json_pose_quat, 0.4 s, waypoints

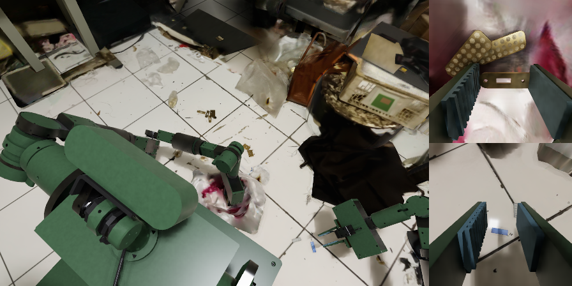R 336 -356 139, -43 37 -82, 66 76 0, 28. L 304 -5 42, -21 -10 -97, -65 -73 22, 45. Camera 8 -137 974, 43 30 -85, 57 -82 0
{"right": {"position": [0.336, -0.356, 0.139], "rotation": [0.282, -0.334, -0.894, -0.103], "gripper": 0.028}, "left": {"position": [0.304, -0.005, 0.042], "rotation": [0.087, 0.927, -0.356, -0.081], "gripper": 0.045}}

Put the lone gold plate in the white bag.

{"left": {"position": [0.303, -0.006, 0.055], "rotation": [0.088, 0.927, -0.356, -0.082], "gripper": 0.062}}
